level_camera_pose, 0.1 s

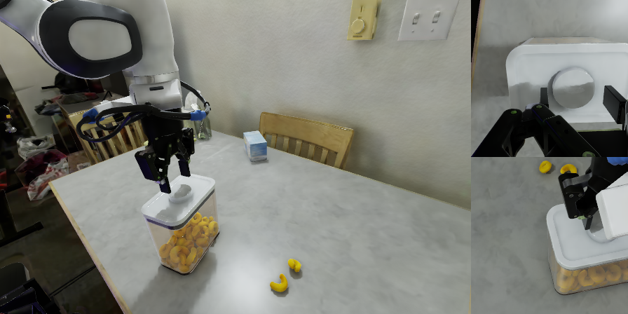R -147 266 410, -1 100 -1, 43 1 90, 62. Camera 464, -3 47 88, 100 7 0
R463566352499600499543501590062

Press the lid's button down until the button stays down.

R464568352500600500543500590022
